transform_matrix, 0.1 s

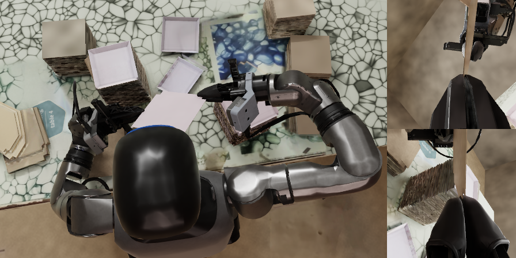R 192 -91 262, 17 92 -34, 55 20 81, 0. L 189 39 229, -13 -84 52, -61 -34 -71, 0. Camera -48 -30 948, 25 -4 -97, -17 -99 0
right matrix: -0.818 0.550 0.165 0.192 0.323 0.202 0.925 -0.091 0.475 0.810 -0.343 0.262; gripper: 0.000
left matrix: -0.779 -0.614 -0.131 0.189 0.414 -0.344 -0.843 0.039 0.472 -0.711 0.522 0.229; gripper: 0.000

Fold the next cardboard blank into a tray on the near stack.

right matrix: -0.822 0.547 0.159 0.191 0.314 0.203 0.927 -0.088 0.475 0.812 -0.338 0.264
left matrix: -0.780 -0.612 -0.131 0.189 0.413 -0.346 -0.843 0.039 0.471 -0.711 0.522 0.229
